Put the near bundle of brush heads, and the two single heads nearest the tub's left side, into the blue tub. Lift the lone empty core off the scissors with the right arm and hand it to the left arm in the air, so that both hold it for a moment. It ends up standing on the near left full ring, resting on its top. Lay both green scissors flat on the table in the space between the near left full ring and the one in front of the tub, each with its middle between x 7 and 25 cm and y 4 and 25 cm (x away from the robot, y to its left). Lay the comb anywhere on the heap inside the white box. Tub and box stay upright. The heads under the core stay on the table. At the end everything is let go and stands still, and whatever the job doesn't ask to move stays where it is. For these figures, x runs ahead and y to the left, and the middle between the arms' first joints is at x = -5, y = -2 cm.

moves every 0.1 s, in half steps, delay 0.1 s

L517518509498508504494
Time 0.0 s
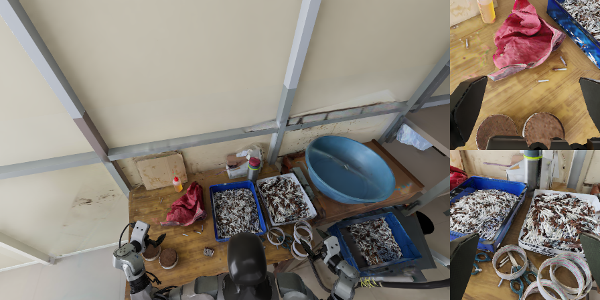C548 R582715328457525587590503544082e588732263 L428720336537556574591495458082e436715273

L533536516496516506494
L560560528493530510486
L576574537491538513489
L588584540489540513485e499502516
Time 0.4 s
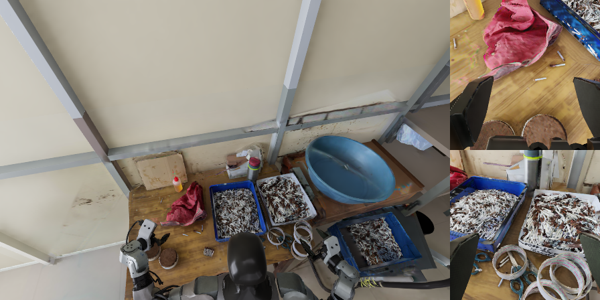C548 R582715328457525587590503544082e588732263 L434728339541560568586497450069e436717274

L590588540489538513490e499496522
L592588536489540511485
L590588534489542511489
L569572521489548519490
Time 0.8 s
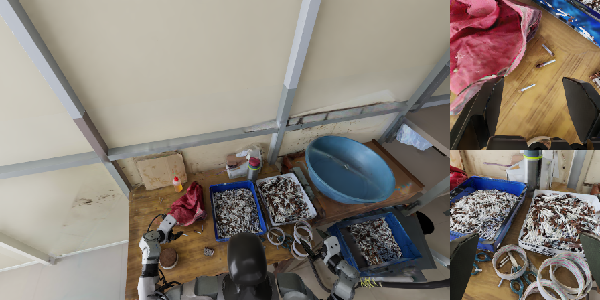C548 R582715328457525587590503544082e588732263 L449742347550568553572501431049e436717279

L548556507488554527495
L528546500488556533493
L522546495486558537495
L520552493485558539493
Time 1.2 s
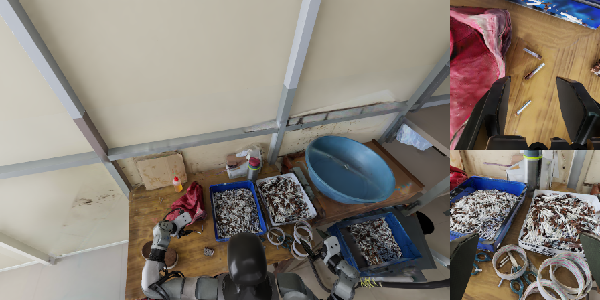C548 R582715328457525587590503544082e588732263 L459750350553578533545508411039e436714289

L523558491483558539495
L516556497485558541493
L510550507489560541495
L499546514491560542493
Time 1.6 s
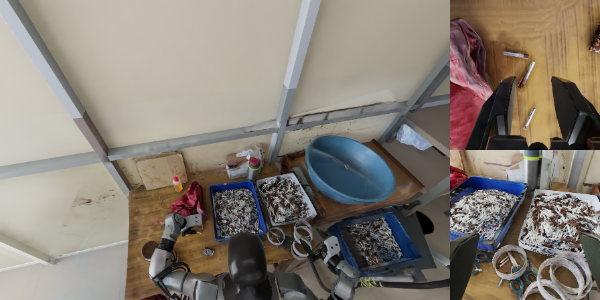C548 R582715328457525587590503544082e588732263 L464757350544589512513507401031e439718298

L493546520491560542495e536502564
L489528513494538528500e523492542
L488514503495516514500
L494504498
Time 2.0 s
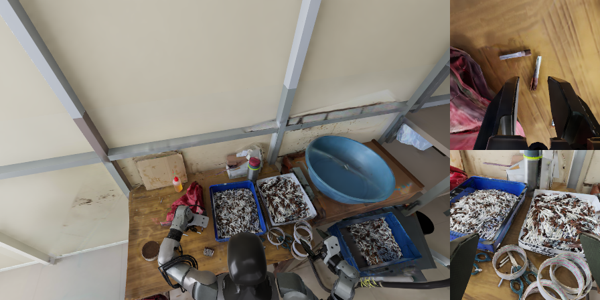C548 R582715328457525587590503544082e588732263 L464765353525597495478501402025e444720309

L500496504
L504492506
L504492506
L502492506
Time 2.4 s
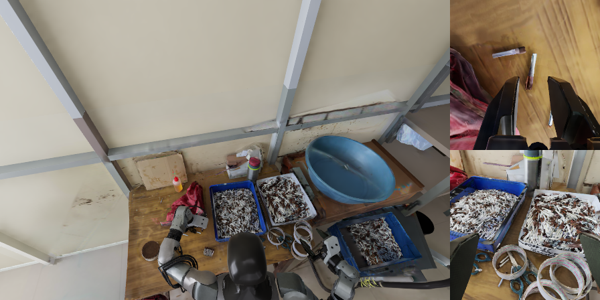C548 R582715328457525587590503544082e588732263 L463765353524597494478499403025e444720309

L502496504
L502498502
hold
hold
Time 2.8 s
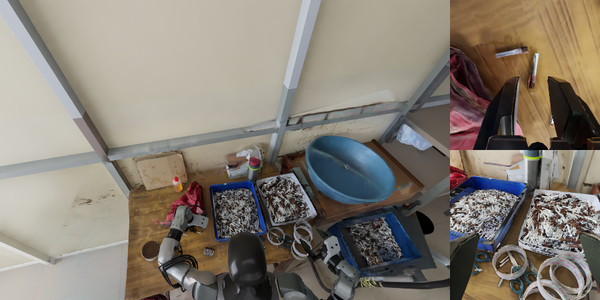C548 R582715328457525587590503544082e588732263 L464765353524597494477500403025e444720309

L502504500
L502510500500502500500
L502512498
L502516496
L500518496500502502500e498488500
L500518496e498484502
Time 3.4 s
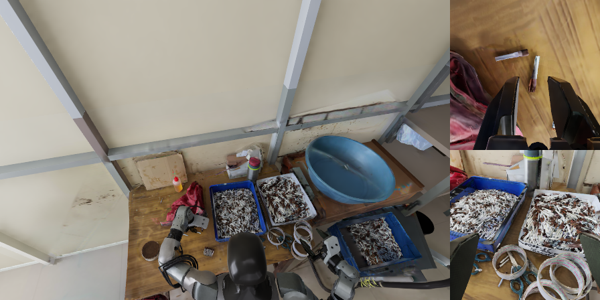C548 R582715328457525587590503544082e588732263 L464766353523597495476501403025e445720309

L505518492
L507522490
L506514494498502496500
L504514494
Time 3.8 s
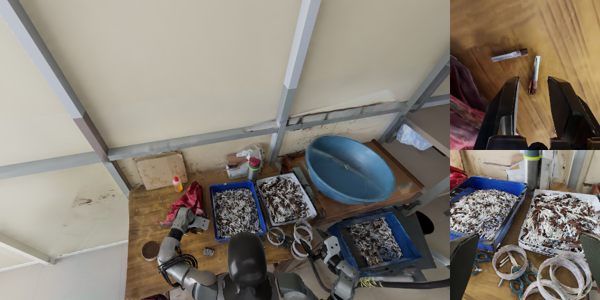C548 R582715328457525587590503544082e588732263 L464769353522598495475501403025e444718309

L502512496
L502512496e500492502
L502512498e500490504
L500512496
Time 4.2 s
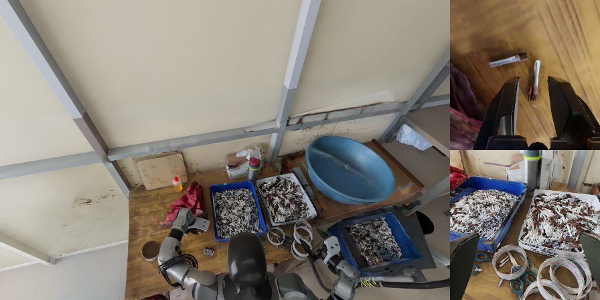C548 R582715328457525587590503544082e588732263 L464770353522597495473501404025e445718309

L500514494
L500510496
L502512498
L502512498
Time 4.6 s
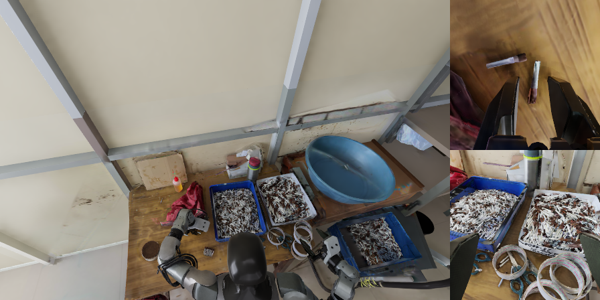C548 R582715328457525587590503544082e588732263 L464772353522597495473501404025e445718310

L500500500500500500500
hold
hold
hold
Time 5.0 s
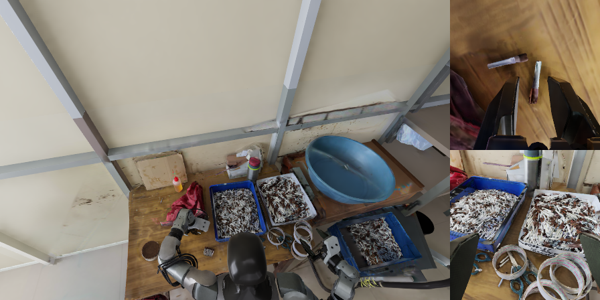C548 R582715328457525587590503544082e588732263 L464772353523597495473501404025e445718310

L498502498498500500475
L498502500498500500475
L498502500500500500490
hold
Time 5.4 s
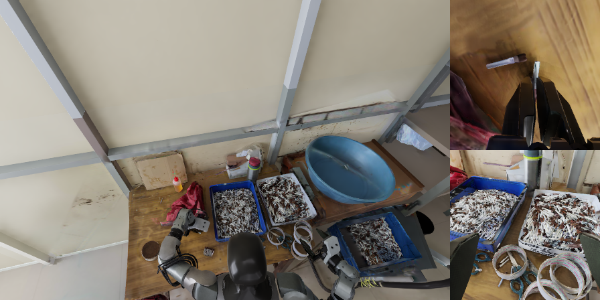C548 R582715328457525587590503544082e588732263 L464772353522597494473501404003e445718310

hold
hold
hold
L504476498500498500497
L506450498500496500497
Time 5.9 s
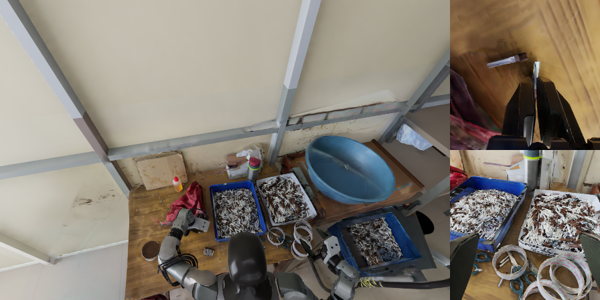C548 R582715328457525587590503544082e588732263 L464772353522597495473501404003e445717310

L532416498500480496497
L558400498501464490497
L587402492501450488497
L601410489499444488497
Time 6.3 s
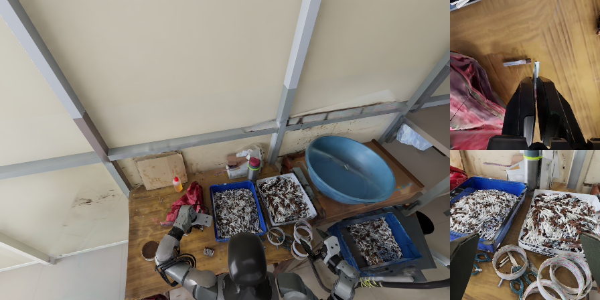C548 R582715328457525587590503544082e588732263 L470758353524597499487502401003e444712310

L617440486499444490497
L625468484499444490497
L613498483499446492497e574522567
L597512488500446494497e565484552
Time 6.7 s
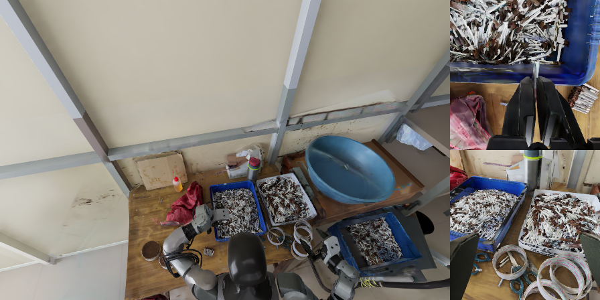C548 R582715328457525587590503544082e588732263 L492749351530595508518502402003e451711318

L563532492498452496497
L547548483492460493497
L539552479493478491497
L520540493498490494497
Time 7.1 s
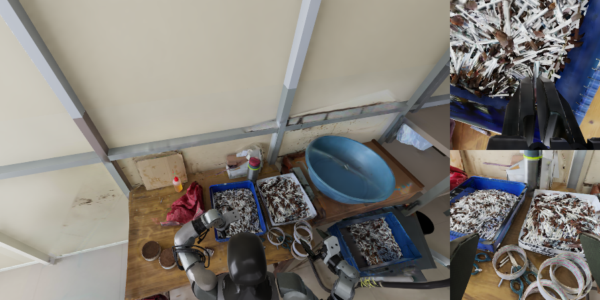C548 R582715328457525587590503544082e588732263 L503757350528595516544502410003e459713324

L510526505e492500495
L508520507e492490497
L506512504
L510504499
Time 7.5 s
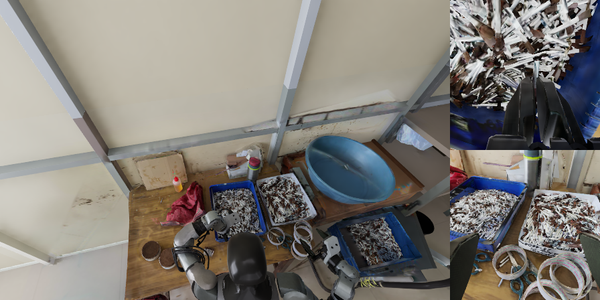C548 R582715328457525587590503544082e588732263 L504762349528594517548501412003e458716323

L506496504
L506494502
L504494504
L506494504
L504494504
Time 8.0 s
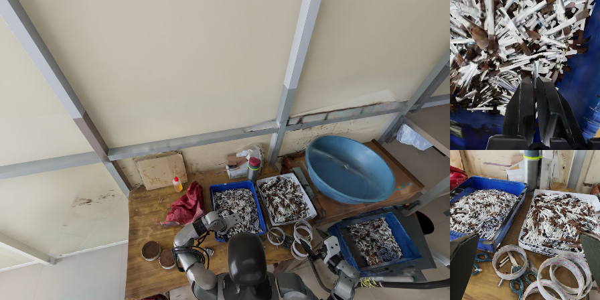C548 R582715328457525587590503544082e588732263 L504763349529594516547501412003e458716323

L504498502
hold
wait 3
L500498500500500500514
L500498500500500500511
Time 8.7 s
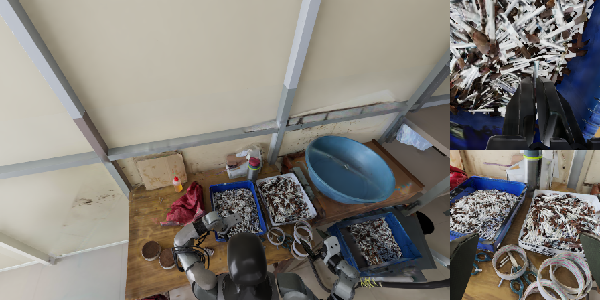C548 R582715328457525587590503544082e588732263 L505763349529594517547501412005e458715323

L500500500500500500507
hold
hold
hold
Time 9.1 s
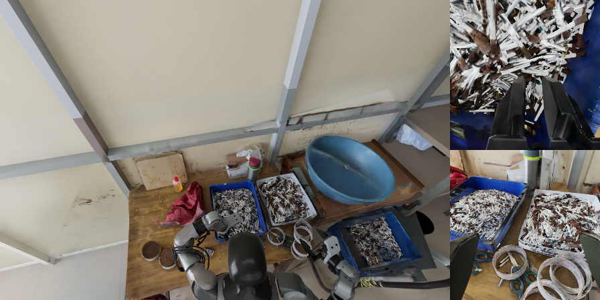C548 R582715328457525587590503544082e588732263 L505762350529594517547501412014e458715323

L498476500498506500500
L494450498498514500500
L470436500508502495500
L448440499517488489500
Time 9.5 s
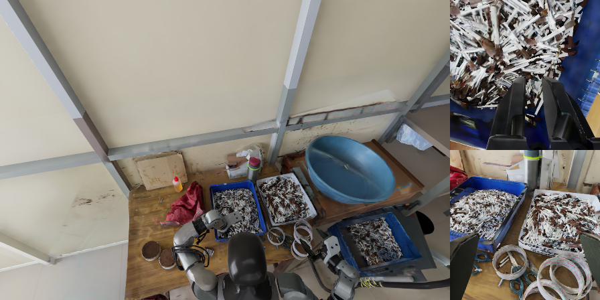C548 R582715328457525587590503544082e588732263 L504757350531594517543502410014e457711322

L434450494519476481500e420468429
L432456492522472477500e422470411
L420478491520462477505
L417490489520454475505
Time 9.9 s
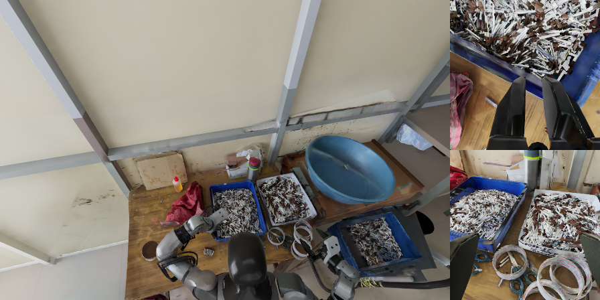C548 R582715328457525587590503544082e588732263 L489748350533588534559509420015e444706309

L424502497526442476505
L440514504528434474500
L465540510530424472500
L473562510530414474500
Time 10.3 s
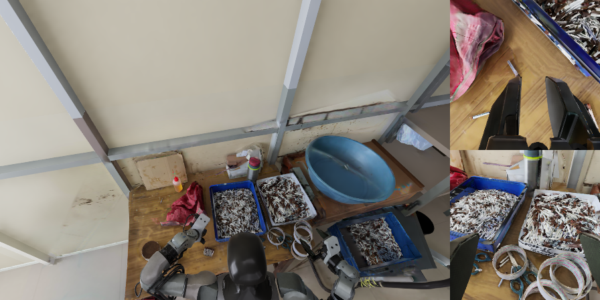C548 R582715328457525587590503544082e588732263 L473751348525578557586509449020e437702290

L483568519526416476500
L480562529523422481500
L480536523514450493500
L477516511508476503500
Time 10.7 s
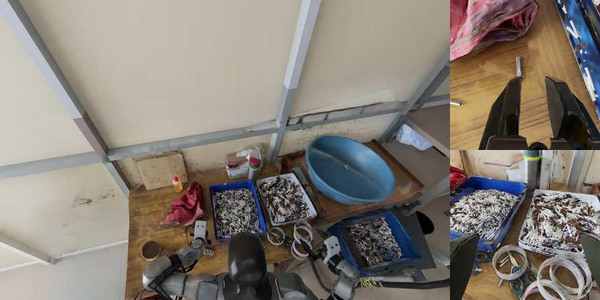C548 R582715328457525587590503544082e588732263 L473762352506566575600498493020e437710292

L480504501502492506500
L490506495
L492508493
L494508494
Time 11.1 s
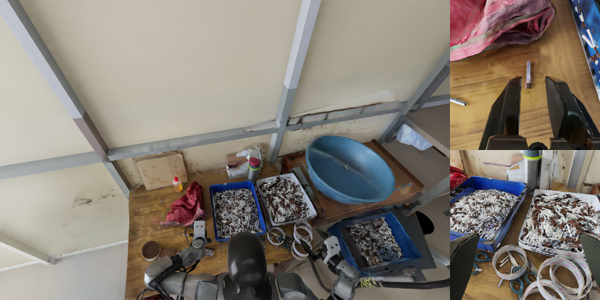C548 R582715328457525587590503544082e588732263 L471763353500564577600499500020e437713293

L496506496
L496504498
hold
hold
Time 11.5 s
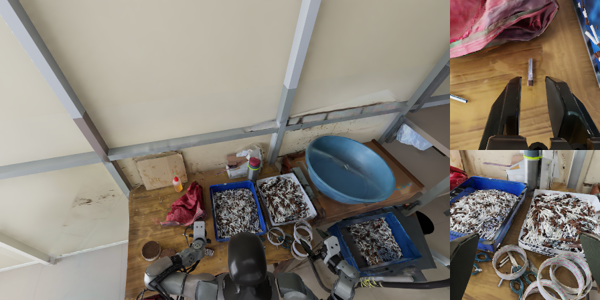C548 R582715328457525587590503544082e588732263 L470764353499564576600500501020e437713293

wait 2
L500502504
L499506510
L501508510
L501508510500502500505
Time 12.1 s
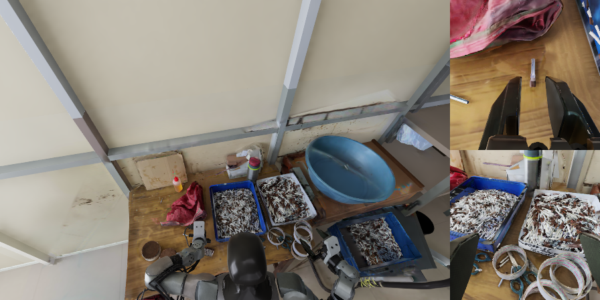C548 R582715328457525587590503544082e588732263 L470764353499565576600500502020e437714293

L503508512500504500505
L503506510
L503506512
L503508512
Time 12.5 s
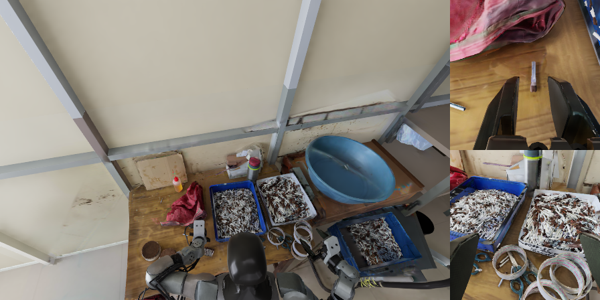C548 R582715328457525587590503544082e588732263 L470766355499565576600501501025e437715294

L503506512
L501506512
L503506512
L503506510
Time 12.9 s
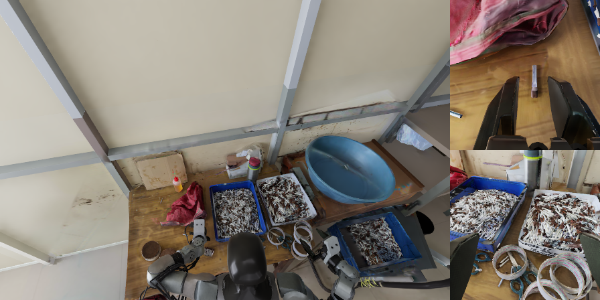C548 R582715328457525587590503544082e588732263 L469767357499565576600501500025e438717295

L503506512
L503506514
L503504512
L501504508
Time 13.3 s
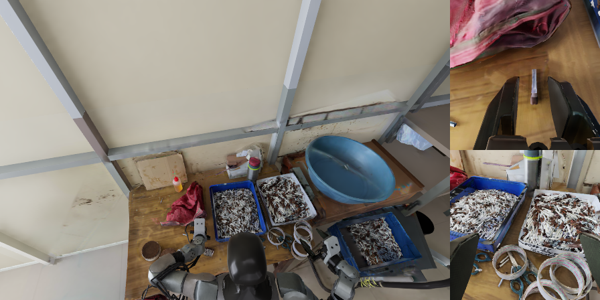C548 R582715328457525587590503544082e588732263 L470769359499565576600501500025e438718296

L504506504
L504506502
L504506502
L504506502
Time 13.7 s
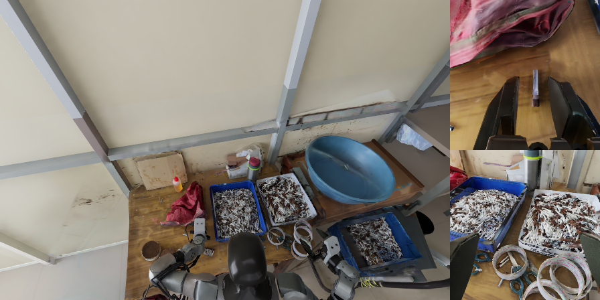C548 R582715328457525587590503544082e588732263 L469770359499565576600501500025e438719297

L504508502
L504508502
L504506502
L504506500
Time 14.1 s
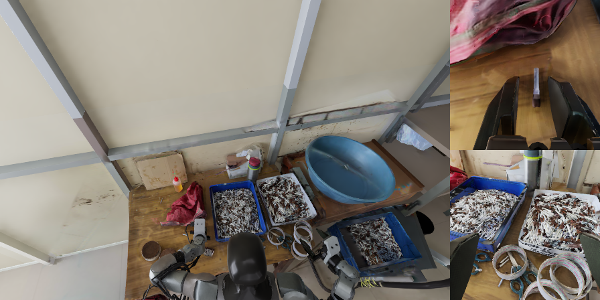C548 R582715328457525587590503544082e588732263 L469772359499565576600501500025e439720297

L504510500
L504512498e502516494
L502514496e502516494
L500500500500500500500
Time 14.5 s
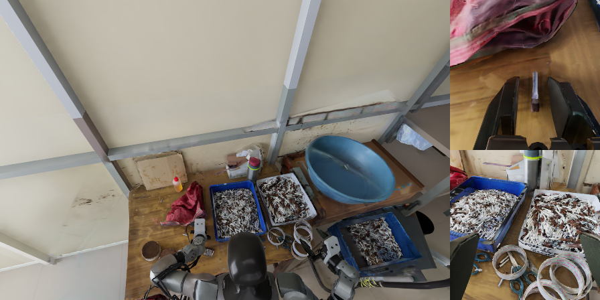C548 R582715328457525587590503544082e588732263 L470772360500563578600500501025e439721297

hold
hold
hold
L500504498500500500475
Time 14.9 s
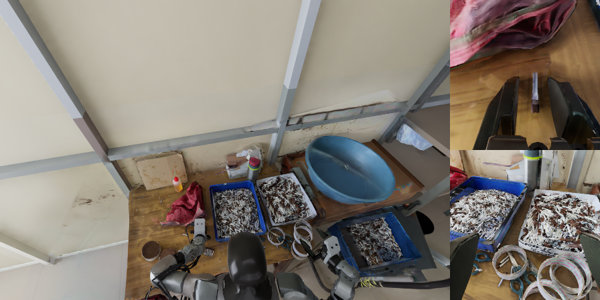C548 R582715328457525587590503544082e588732263 L470772360500563578600500501025e439722296

L500504498500500500475
L500504498500500500489
L498504498
L498504498
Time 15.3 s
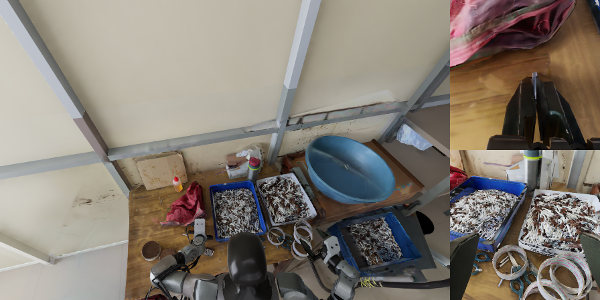C548 R582715328457525587590503544082e588732263 L470772360500562578600500500003e439722296

hold
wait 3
L504476498498510500498
L504448498498520502498
L524406498494552502498
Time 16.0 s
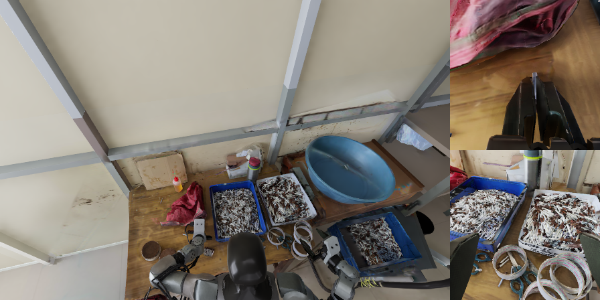C548 R582715328457525587590503544082e588732263 L469772360500563578600501499003e439721296

L548378501494580502498
L573394491490586505498
L589420482486580505498
L611450483486568507498
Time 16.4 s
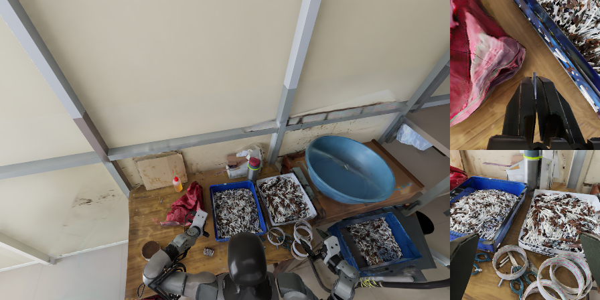C548 R582715328457525587590503544082e588732263 L477753359530568567589505455003e438707295

L621470484489562511498
L629492484491556513498e552544602
L623500488493550514497e570536601
L621510494493542512497
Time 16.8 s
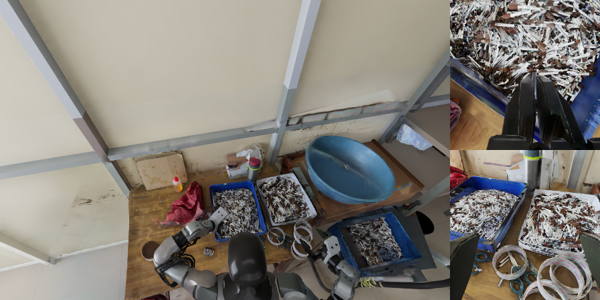C548 R582715328457525587590503544082e588732263 L501749355550575543563503422003e445712309

L614516501495538514497
L598534500493522512497
L582536503495510510497
L546536509500494504497
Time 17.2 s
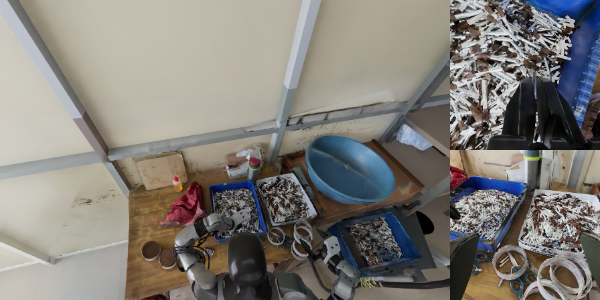C548 R582715328457525587590503544082e588732263 L520754353553580527544501410003e459716323

L523530514504486500497
L511520513504488496497
L513510509504496494497e508522497
L511496509506500494497e506514498
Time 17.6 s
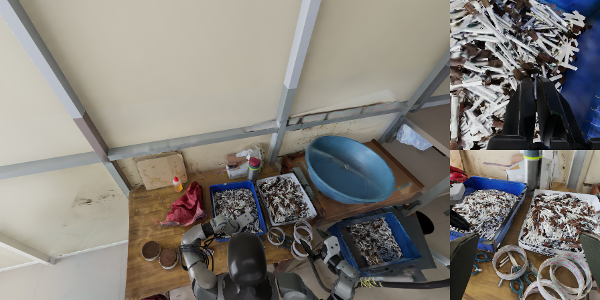C548 R582715328457525587590503544082e588732263 L525763353548583528549500413003e465721325

L509488511508500497497
L507486509506500498498
L507486509506500496498
L507486509504500496498
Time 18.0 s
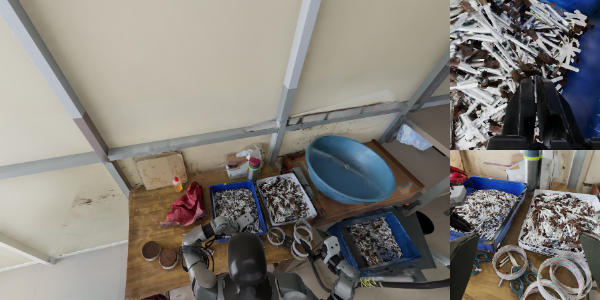C548 R582715328457525587590503544082e588732263 L525764353549583528549501413003e465723324

L507486509504500496498
L507486509
L507488509
L506492504
L504496500
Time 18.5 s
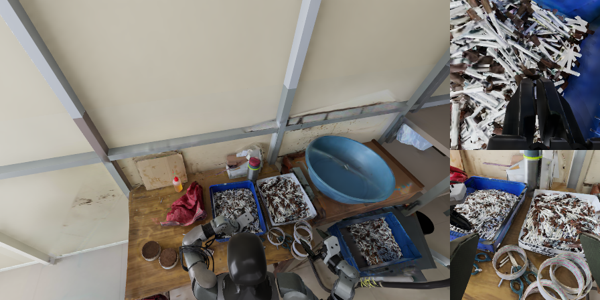C548 R582715328457525587590503544082e588732263 L526763354549582530549502413003e465723325

hold
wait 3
L500498498500500500514
L500498498500500500511
L500500498500500500507
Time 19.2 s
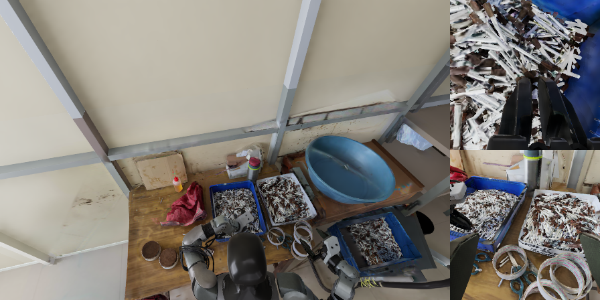C548 R582715328457525587590503544082e588732263 L526762354550581530550502413010e465723325

hold
hold
hold
L498472498
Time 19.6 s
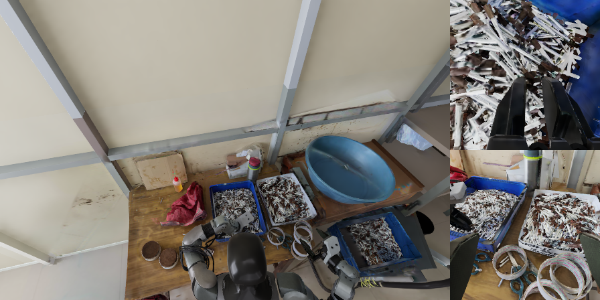C548 R582715328457525587590503544082e588732263 L526762354550581530550502413014e465722325

L494444498500502502500
L477430486498514506506
L461434477495526510506
L428456459495534514510
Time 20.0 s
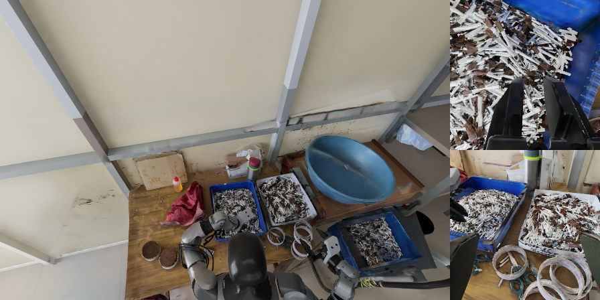C548 R582715328457525587590503544082e588732263 L524752353550582528545503411018e463717325

L403472448497536516507
L384490440499536518510
L384498436499542518508
L382502436499544518511
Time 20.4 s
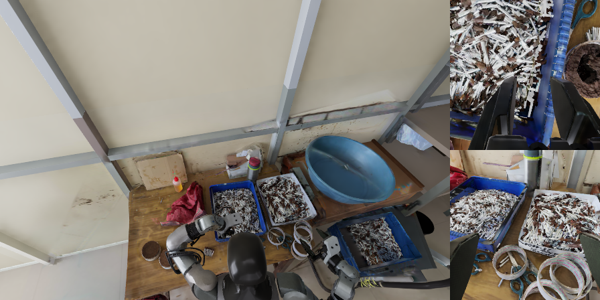C548 R582715328457525587590503544082e588732263 L506747344547587516526503403031e451708317

L380508434499546518508
L392514437497546518510
L400520441497546516507
L432538460497542516509
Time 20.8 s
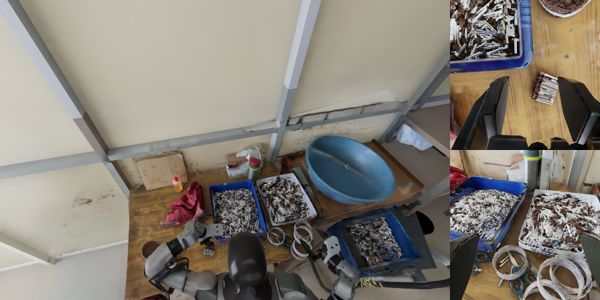C548 R582715328457525587590503544082e588732263 L486747334541591506506504400043e439702299

L457556477499538514506
L487574491499532514507
L494582494497526514505
L496558498499514510500
